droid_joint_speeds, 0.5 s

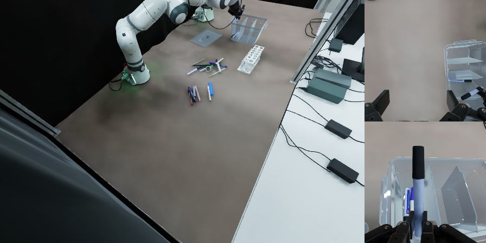R joints 50 60 26 -56 -31 145 -11, 399 301 189, 23 51 -83, 97 -11 20, 15. L joints 5 -1 -9 -90 4 88 1, 550 524 478, -1 7 -100, -7 -99 -7, 88. Camera 854 -1146 862, -34 44 -83, 83 55 -6

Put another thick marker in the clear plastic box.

[0.00, 0.00, 0.01, 0.00, -0.01, 0.00, 0.01, 1.00, 0.00, 0.00, 0.00, 0.00, 0.00, 0.00, 0.00, 0.00]
